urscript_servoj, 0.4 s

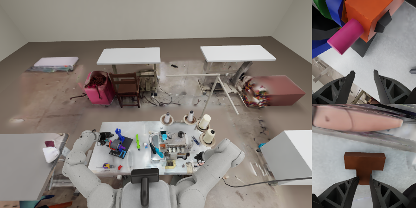R joints 36 -41 -111 -102 -60 11 -5, 330 -441 14, 37 5 -93, -14 99 0, 19. L joints 5 -38 42 -49 51 -36 34, 548 357 79, 44 -52 -73, -5 80 -60, 33. Camera -71 -56 1216, 66 -2 -75, -5 -100 -2
servoj([0.6365, -0.7214, -1.9421, -1.7842, -1.0433, 0.1848, -0.0927]) # right
rq_move(197) # right
servoj([0.0795, -0.6564, 0.7398, -0.8576, 0.8887, -0.6272, 0.5871]) # left
rq_move(154) # left

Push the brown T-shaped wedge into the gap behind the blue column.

servoj([0.7522, -0.7506, -2.0447, -1.8658, -1.0517, 0.1970, -0.1009]) # right
rq_move(235) # right
servoj([-0.0395, -0.5804, 0.7553, -0.9981, 0.9590, -0.6680, 0.5506]) # left
rq_move(164) # left
